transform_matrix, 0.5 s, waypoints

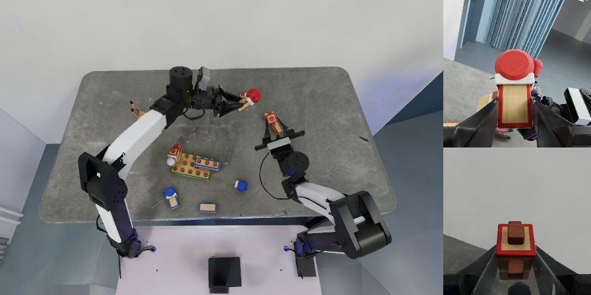R 382 -181 241, 95 26 16, 20 -94 28, 31. L 385 -66 335, 4 -99 -14, -93 -9 36, 31. Camera -90 -9 918, 48 0 -88, 0 -100 0
right matrix: -0.220 0.205 0.954 0.382 0.238 -0.937 0.256 -0.181 0.946 0.283 0.157 0.241; gripper: 0.031
left matrix: 0.371 -0.928 0.043 0.385 -0.110 -0.090 -0.990 -0.066 0.922 0.362 -0.136 0.335; gripper: 0.031

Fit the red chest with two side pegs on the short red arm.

right matrix: -0.411 0.351 0.841 0.364 0.257 -0.841 0.476 -0.153 0.874 0.412 0.255 0.258; gripper: 0.000
left matrix: 0.587 -0.809 -0.030 0.389 -0.122 -0.051 -0.991 -0.090 0.800 0.585 -0.129 0.319; gripper: 0.000
